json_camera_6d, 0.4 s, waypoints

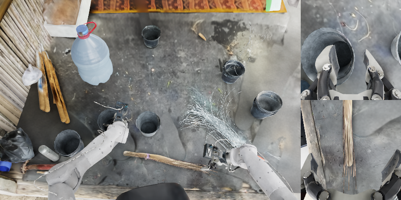R 277 312 1187, -73 19 65, 27 -80 53, 125. L -173 107 1319, -4 -25 97, 97 23 10, 48. Camera 1352, -1 -47 -88
{"right": {"position": [0.277, 0.312, 1.187], "rotation": [-0.624, -0.568, -0.537, 0.270, -0.802, 0.534], "gripper": 0.125}, "left": {"position": [-0.173, 0.107, 1.319], "rotation": [0.250, -0.940, -0.231, 0.967, 0.232, 0.104], "gripper": 0.048}}

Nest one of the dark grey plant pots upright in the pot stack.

{"right": {"position": [0.277, 0.312, 1.187], "rotation": [-0.624, -0.567, -0.537, 0.270, -0.802, 0.532], "gripper": 0.126}, "left": {"position": [-0.178, 0.126, 1.352], "rotation": [0.248, -0.944, -0.215, 0.967, 0.231, 0.104], "gripper": 0.040}}
